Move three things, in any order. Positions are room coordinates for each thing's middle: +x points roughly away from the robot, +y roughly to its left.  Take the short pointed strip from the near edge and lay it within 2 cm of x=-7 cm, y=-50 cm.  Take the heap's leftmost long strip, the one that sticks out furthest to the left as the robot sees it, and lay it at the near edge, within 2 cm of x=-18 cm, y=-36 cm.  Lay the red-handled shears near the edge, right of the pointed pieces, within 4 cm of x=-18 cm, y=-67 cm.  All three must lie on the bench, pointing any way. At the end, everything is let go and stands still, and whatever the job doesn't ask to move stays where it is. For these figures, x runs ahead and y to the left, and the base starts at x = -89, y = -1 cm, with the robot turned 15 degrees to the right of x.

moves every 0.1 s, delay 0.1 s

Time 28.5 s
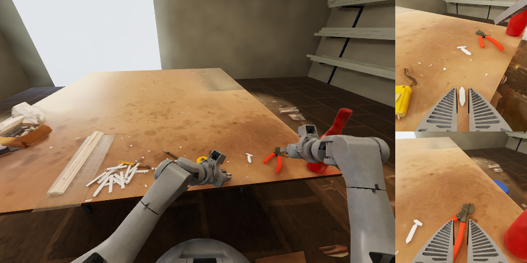C534 R605627400510564576599500487030e572599268 L533647379554564555571500430024e434598271 E500533

L499501500499500500494
L499501500500500500494
L499501499500500500494
L499501500500500500494
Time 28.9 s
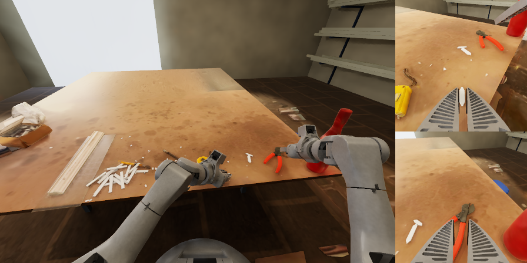C534 R605627400510564576599500487030e572599268 L533647379554564555572500430015e435598271 E500533

L499501500499500500495
L499500500499500500495
L499500500500500500495
L499501499500500500495
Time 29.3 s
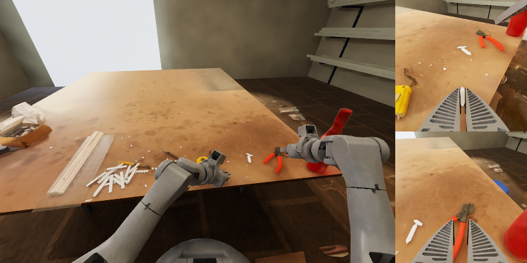C534 R605627400510564576599500487030e572599268 L533647379554564555572500430010e434598271 E500533

L499501499500500500495
L499489500499500500507
L499477500
L501466501
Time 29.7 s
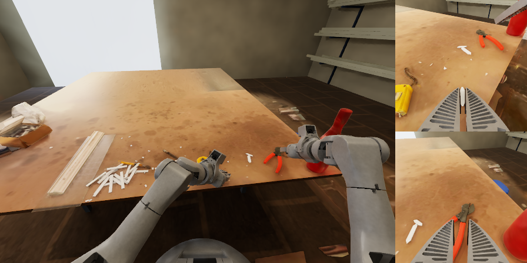C534 R605627400510564576599500487030e572599268 L532645379553565555572500430010e435597272 E500533

L501464501
L502477501
L502490501
L501497499
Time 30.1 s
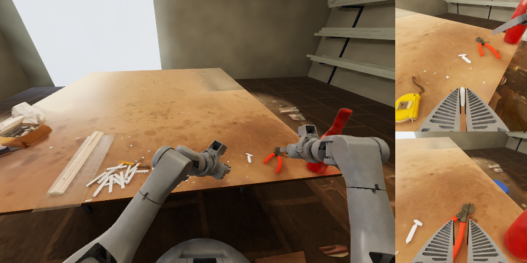C534 R605627400510564576599500487030e572599268 L532635379553565555572501430010e436596275 E500533

L501497499
L501497499
L501498499
L501498500
L501498500
L501498500
L501498499
L501498499
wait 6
L505499511500499500500
L511499522500498500500
L518498537501496500500
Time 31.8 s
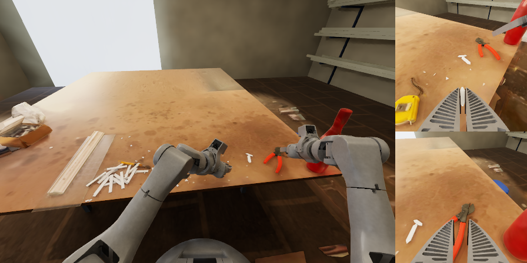C534 R605627400510564576599500487030e572599268 L534635381553565554572499431010e438595278 E500533

L523496548501496500500
L527495554501496501500
L528494559502495501500
L527498555502495500500
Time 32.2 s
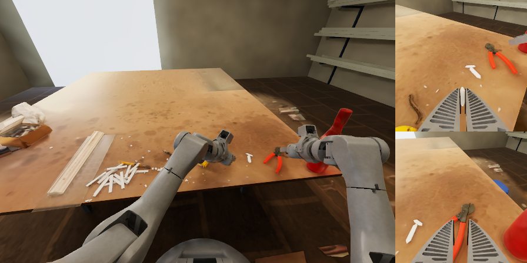C534 R605627400510564576599500487030e572599268 L542636400549565557576499435010e449588290 E500533

L524503549501495500500
L518512536501497500500
L513516526
L505518514e503483514
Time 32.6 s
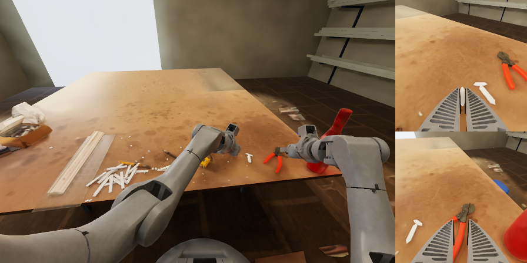C534 R605627400510564576599500487030e572599268 L551639417547565560579499439010e459578300 E500533

L502515506e499489509
L496512505
L496508503
L498504501
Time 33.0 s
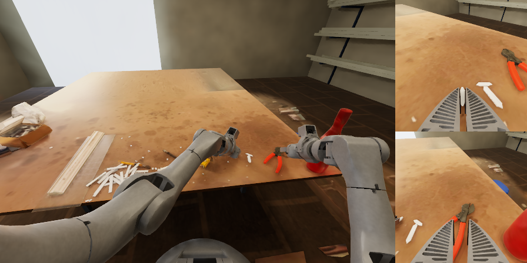C534 R605627400510564576599500487031e572599268 L552645419547564561579499439010e460574304 E500533

L499503501
L499503501
L499502500
hold
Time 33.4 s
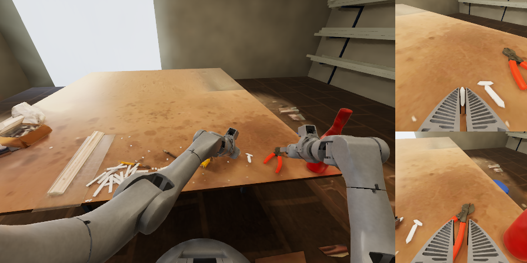C534 R605627400510564576599500487031e572599268 L552646419547564561580500439010e460574304 E500533

Le498497503
Le498497503
L496500504
L498499503
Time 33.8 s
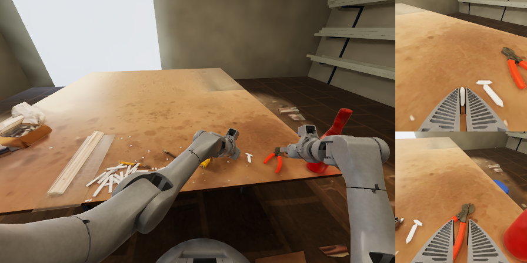C534 R605627400510564576599500487031e572599268 L552646419547564560579499439010e459573304 E500533

hold
hold
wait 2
L499501500500499501516
L499501500500499501516
